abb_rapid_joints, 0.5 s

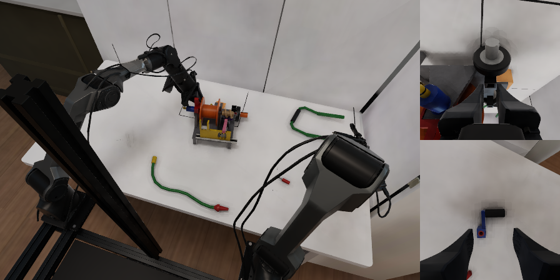R joints -25 102 -51 -12 33 50, 281 -470 60, 9 -18 -98, -91 -41 0, 57. L joints -19 140 -123 -28 65 -106, 484 39 87, 7 -50 -86, 99 13 1, 18. Camera -159 -195 799, 55 16 -82, 29 -96 0
T_ROB_R: MoveAbsJ [-25.3,102.2,-51.2,-12.5,33.3,50.2], vmax, fine, tool0;
T_ROB_R: g_MoveTo 57.3;
T_ROB_L: MoveAbsJ [-18.9,140.4,-123.3,-28.1,64.6,-106.3], vmax, fine, tool0;
T_ROB_L: g_MoveTo 17.9;

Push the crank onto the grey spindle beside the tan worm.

T_ROB_R: MoveAbsJ [-25.4,102.2,-51.0,-14.1,32.9,50.3], vmax, fine, tool0;
T_ROB_R: g_MoveTo 58.5;
T_ROB_L: MoveAbsJ [-19.0,140.9,-123.4,-27.9,64.3,-106.3], vmax, fine, tool0;
T_ROB_L: g_MoveTo 0.0;
